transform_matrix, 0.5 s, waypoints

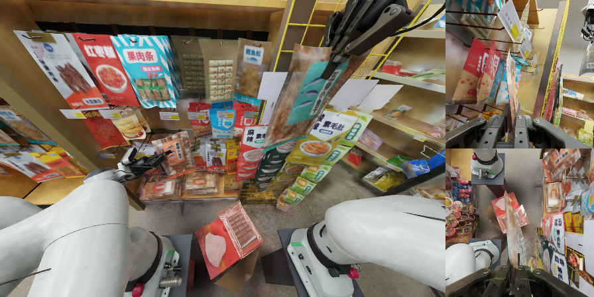R 214 -151 1162, -1 17 -99, 100 4 0, 4. L 403 308 751, 34 -89 32, -93 -26 26, 10. Camera -61 72 1217, 72 -6 -70, -5 -100 3
right matrix: -0.041 0.999 -0.011 0.214 0.984 0.042 0.171 -0.151 0.171 -0.004 -0.985 1.162; gripper: 0.004
left matrix: 0.153 -0.930 0.335 0.403 0.381 -0.257 -0.888 0.308 0.912 0.263 0.315 0.751; gripper: 0.010

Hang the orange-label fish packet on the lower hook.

right matrix: -0.041 0.999 -0.011 0.214 0.984 0.042 0.171 -0.152 0.171 -0.004 -0.985 1.162; gripper: 0.000
left matrix: 0.215 -0.933 0.290 0.417 0.392 -0.189 -0.900 0.341 0.895 0.307 0.324 0.576; gripper: 0.009
